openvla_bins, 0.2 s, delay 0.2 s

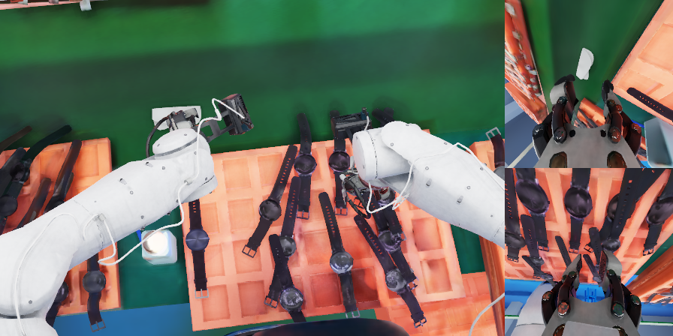R 214 39 1222, 0 25 97, 98 -20 5, 33. L -122 -71 1232, -6 -28 96, 37 89 28, 46. Camera 1280, 0 -24 -97

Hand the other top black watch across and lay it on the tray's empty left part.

134 117 130 128 127 129 72 136 135 124 128 134 114 95
